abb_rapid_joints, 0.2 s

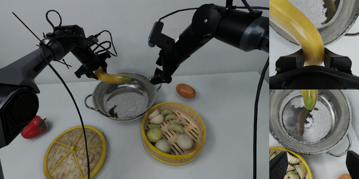R joints 27 109 -103 16 57 -53, 421 -29 225, 33 45 -83, 93 -32 19, 76. L joints -10 121 -113 -5 61 -40, 518 193 154, 37 -10 -92, -47 84 -28, 36. Camera 22 25 542, 71 4 -70, -1 -100 -7
T_ROB_R: MoveAbsJ [26.8,109.3,-102.6,16.2,56.7,-52.8], vmax, fine, tool0;
T_ROB_R: g_MoveTo 76.4;
T_ROB_L: MoveAbsJ [-9.5,120.8,-112.8,-4.6,61.1,-40.3], vmax, fine, tool0;
T_ROB_L: g_MoveTo 35.8;

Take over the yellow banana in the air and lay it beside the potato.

T_ROB_R: g_MoveTo 75.8;
T_ROB_L: MoveAbsJ [-14.3,119.4,-112.4,-3.8,59.1,-43.9], vmax, fine, tool0;
T_ROB_L: g_MoveTo 0.0;
